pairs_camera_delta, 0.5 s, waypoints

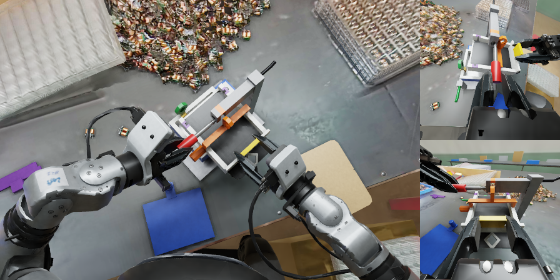R 68 13 605, -66 -61 43, 73 -65 19, 40. L -45 11 582, 68 -29 67, 65 67 -37, 16. Camera 718, 0 -28 -96

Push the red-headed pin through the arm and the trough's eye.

R: position x=+0 y=+0 z=+1 rotation rx=-0.2 ry=+0.1 rz=+0.1 grip=-40 | L: position x=-2 y=-3 z=-2 rotation rx=+0.2 ry=+0.5 rz=-0.9 grip=-16
